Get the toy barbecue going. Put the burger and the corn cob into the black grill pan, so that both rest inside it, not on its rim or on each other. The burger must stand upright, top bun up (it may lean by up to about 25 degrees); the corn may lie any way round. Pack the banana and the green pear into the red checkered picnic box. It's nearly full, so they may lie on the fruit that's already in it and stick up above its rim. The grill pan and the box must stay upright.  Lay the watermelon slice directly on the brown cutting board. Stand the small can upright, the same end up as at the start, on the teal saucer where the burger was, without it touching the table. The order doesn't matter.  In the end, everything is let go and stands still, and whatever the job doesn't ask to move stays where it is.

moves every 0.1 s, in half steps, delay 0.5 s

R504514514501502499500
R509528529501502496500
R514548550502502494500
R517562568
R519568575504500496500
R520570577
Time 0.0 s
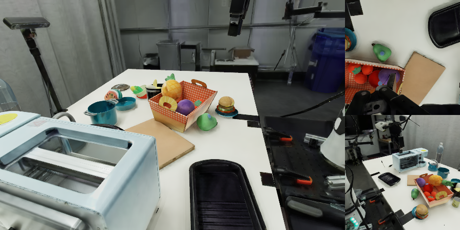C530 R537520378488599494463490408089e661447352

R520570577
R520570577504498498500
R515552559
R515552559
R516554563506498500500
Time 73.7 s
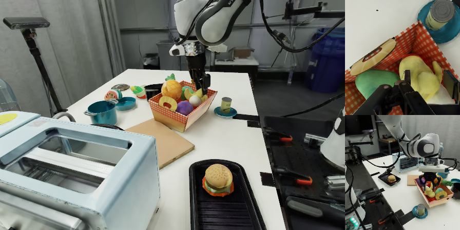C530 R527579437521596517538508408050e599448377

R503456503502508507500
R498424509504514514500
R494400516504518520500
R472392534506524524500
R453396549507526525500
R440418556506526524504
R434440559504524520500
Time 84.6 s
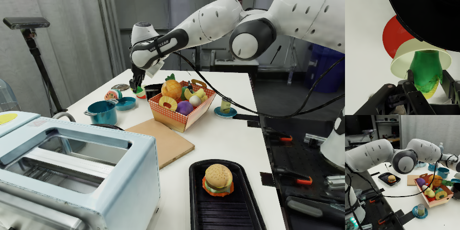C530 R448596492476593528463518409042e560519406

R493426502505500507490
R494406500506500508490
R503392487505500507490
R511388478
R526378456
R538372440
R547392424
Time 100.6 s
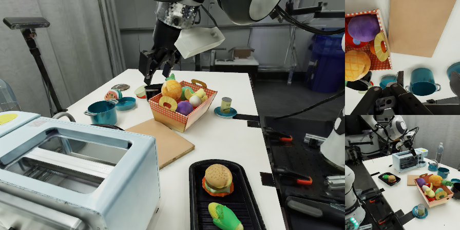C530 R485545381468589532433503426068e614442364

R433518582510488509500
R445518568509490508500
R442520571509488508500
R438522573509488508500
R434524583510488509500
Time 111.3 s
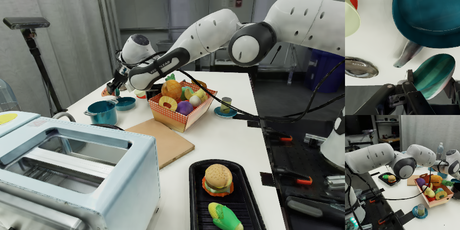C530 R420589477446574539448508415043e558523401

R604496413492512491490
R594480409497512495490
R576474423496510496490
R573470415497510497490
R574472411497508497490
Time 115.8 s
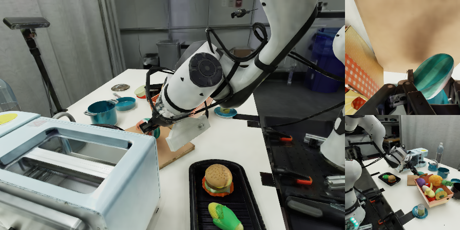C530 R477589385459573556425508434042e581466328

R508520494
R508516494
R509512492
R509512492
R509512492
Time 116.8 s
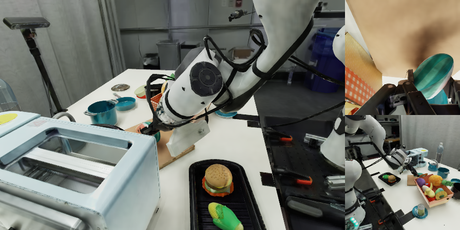C530 R477593385459572556425508434042e579469325

R504502501
R504502501
hold
hold
hold
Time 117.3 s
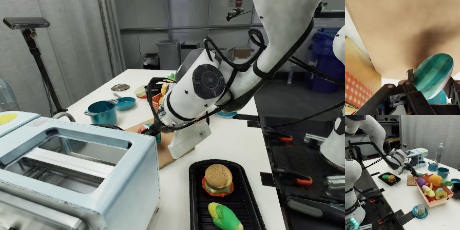C530 R478594384459572556425508434042e579469325

R503498500500500500535
R503498500500500500535
R503498500500500500535
R500498500500500500527
R499496499500500500517
R499496499500500500507
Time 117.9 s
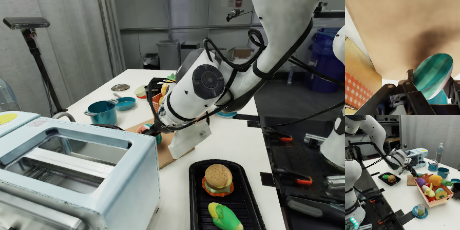C530 R478594384459572555425508434042e579469325

R499496499
R499496499
R499496499
hold
hold
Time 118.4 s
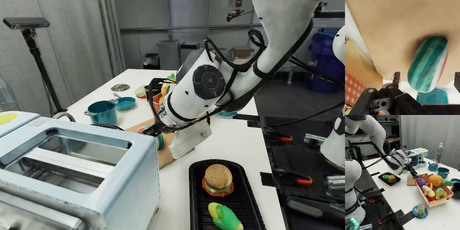C530 R478594385459572556425508434077e579469325

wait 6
R503480497
R507458493
R512426487499498499500
R519402482496498499500
R526384486490494494500
R532376491484492488500
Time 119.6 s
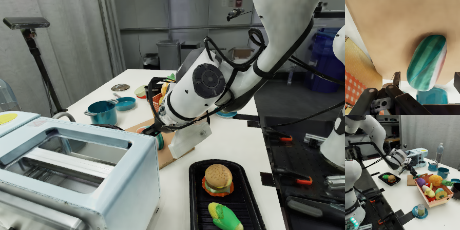C530 R478594385459572555425508434076e580468326

R535394497482492487500
R535414497481494488500
R529452494484496491500
R524482492487498494500
R517502493493500496500
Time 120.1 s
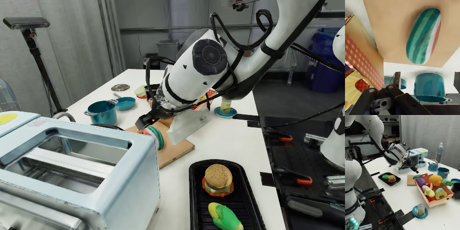C530 R477579384458572555427509433076e587459334

R512510495
R507512495
R503508497
R501506496
R498504496
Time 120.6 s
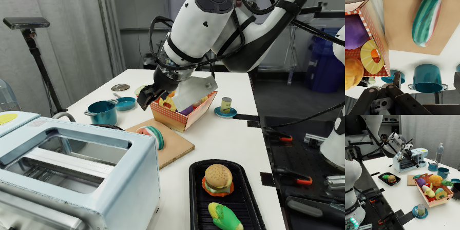C530 R481565384460578548430507429076e599447351

R499502499
hold
R497502503
R496500504
R497500503
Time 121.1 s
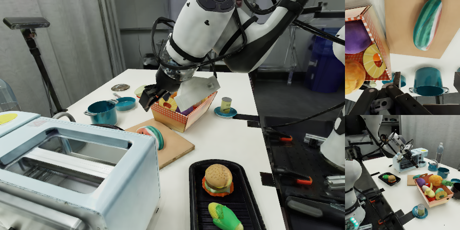C530 R482566383461579547430507429076e600447352

R496498502
R496498502
R494496500
R496496499
R496498499
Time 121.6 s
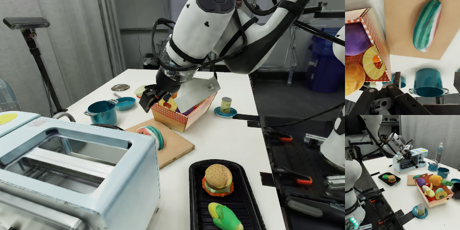C530 R482567383461579547429507430076e599447351

R496498499
hold
hold
hold
hold
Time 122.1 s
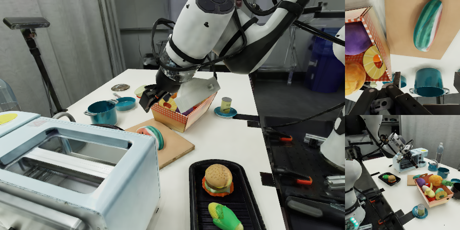C530 R482567383461579547429507430076e599447351

hold
hold
hold
hold
hold
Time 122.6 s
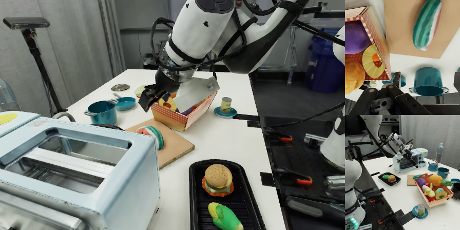C530 R482566383461579547429507430076e599447351

hold
hold
hold
hold
hold
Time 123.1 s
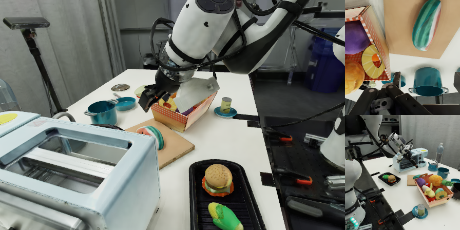C530 R482566383461579547429507429076e599447351

done
